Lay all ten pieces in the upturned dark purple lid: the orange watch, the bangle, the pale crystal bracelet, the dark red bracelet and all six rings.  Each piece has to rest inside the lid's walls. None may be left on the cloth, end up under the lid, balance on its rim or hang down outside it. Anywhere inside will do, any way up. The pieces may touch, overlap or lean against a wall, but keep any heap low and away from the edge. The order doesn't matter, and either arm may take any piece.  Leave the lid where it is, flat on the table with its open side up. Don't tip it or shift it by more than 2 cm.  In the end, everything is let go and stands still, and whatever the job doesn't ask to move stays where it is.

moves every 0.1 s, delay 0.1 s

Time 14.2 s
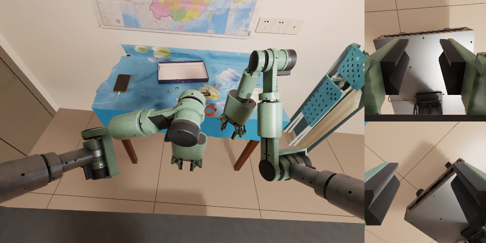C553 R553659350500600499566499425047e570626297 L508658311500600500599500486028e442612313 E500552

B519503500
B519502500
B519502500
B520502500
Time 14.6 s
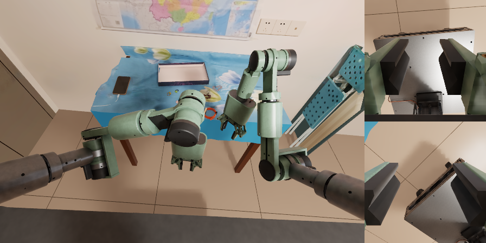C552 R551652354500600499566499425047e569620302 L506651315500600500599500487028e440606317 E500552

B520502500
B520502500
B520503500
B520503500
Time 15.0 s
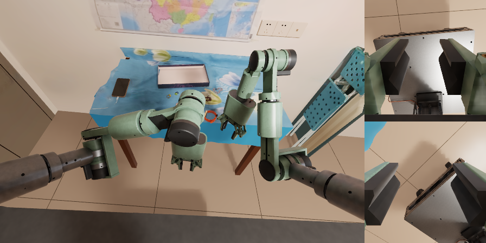C552 R552651356500600499567499425047e570619303 L508650316500600500599500488028e442605318 E500552

B520503500
B520502500
B520502500
B520502500
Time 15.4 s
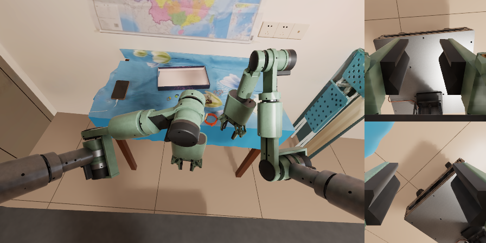C552 R551652355500600499566499425047e569619302 L506651316500600500599500487028e440606318 E500552

B520502500
B520503500
B520503500
B520503500
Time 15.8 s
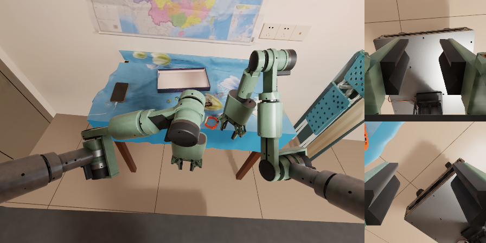C552 R557656353500600499566499425047e574623301 L512655315500600500599500486028e446610317 E500552

B519502500
B519502500
B519502500
B520502500
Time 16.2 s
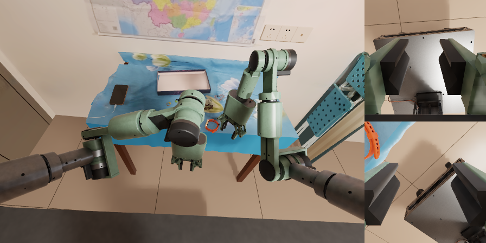C553 R549651352500600499566499425047e566618300 L504650314500600500599500487028e438604316 E500552

B520502500
B520502500
B520503500
B520503500
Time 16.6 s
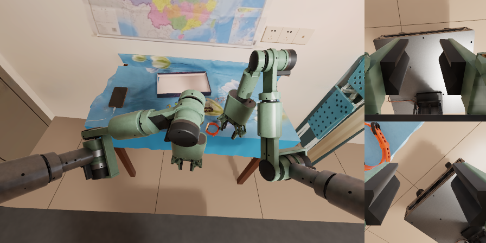C552 R552651355500600499566499424047e570618302 L507650316500600500599500486028e441604319 E500552

B520503500
B520502500
B520502500
B520502500
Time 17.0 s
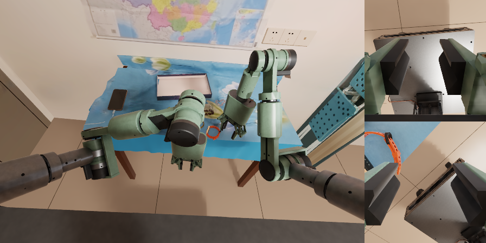C552 R553654359500600499566499425047e570621307 L508653321500600500599500487028e442607323 E500552

B520502500
B520503500
B520503500
B520503500
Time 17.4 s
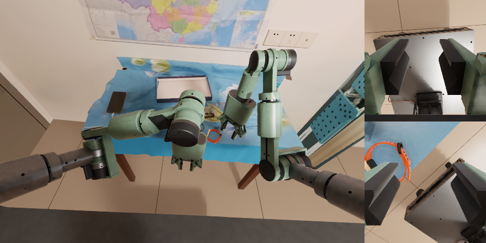C552 R554652353500600499567499425047e571619301 L509651314500600500599500487028e443605316 E500552

B519502500
B519502500
B519502500
B520502500
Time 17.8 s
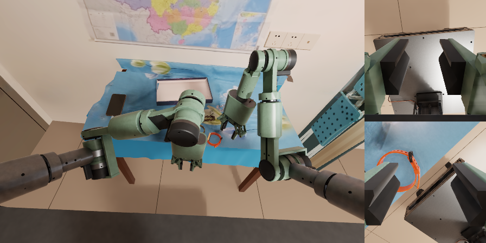C552 R549655358500600499566499425047e566622305 L503654319500600500599500486028e438609321 E500552

B520503500
B520503500
B520503500
B520502500
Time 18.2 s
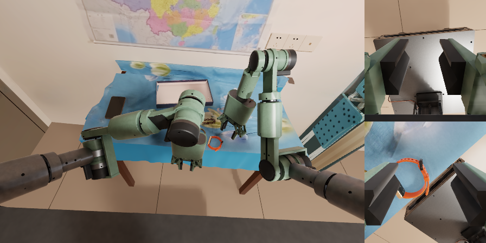C553 R549654353500600499565499424047e566622301 L504653315500600500599500486028e438608318 E500552

B520502500
B520502500
B520502500
B520502500
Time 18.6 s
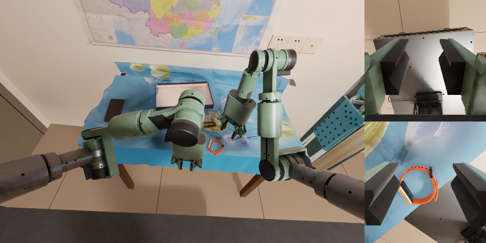C552 R551651354500600499566499425047e569618302 L506650315500600500599500487028e440604317 E500552

B520502500
B520503500
B519503500
B519503500
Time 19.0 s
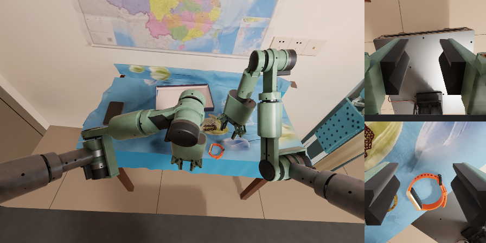C552 R554654355500600499566499425047e571621302 L509653316500600500599500487028e443608318 E500552

B519502500
B520502500
B520502500
B520502500
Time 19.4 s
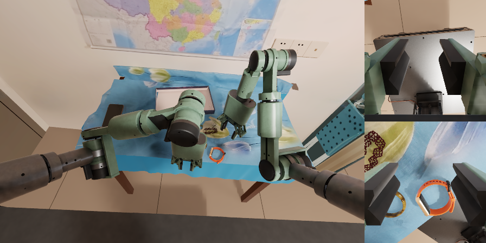C552 R552654357500600499566499425047e569621304 L507653318500600500599500486028e441607320 E500552

B520503500
B520503500
B520503500
B520502500
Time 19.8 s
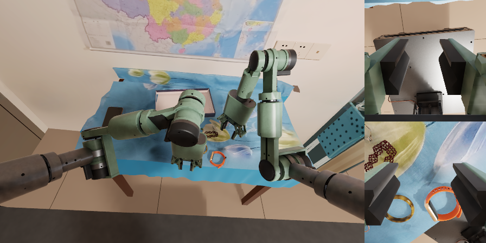C552 R549653352500600499566499425047e567621300 L504653313500600500599500487028e439607315 E500552

B520502500
B520502500
B520502500
B520503500
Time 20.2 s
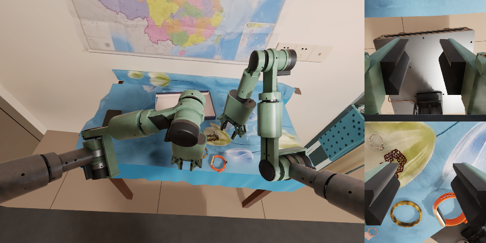C552 R551654354500600499566499425047e568622301 L506654315500600500599500486028e440608317 E500552

B520503500
B520503500
B520502500
B519502500
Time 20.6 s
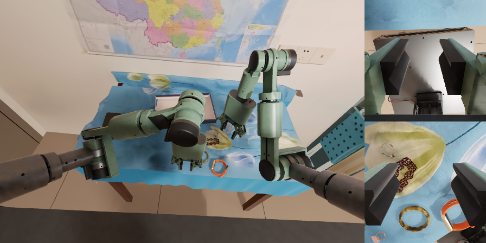C552 R550652354500600499566499425047e568620301 L505652315500600500599500486028e439606318 E500552

B519502500
B519502500
B520502500
B520502500
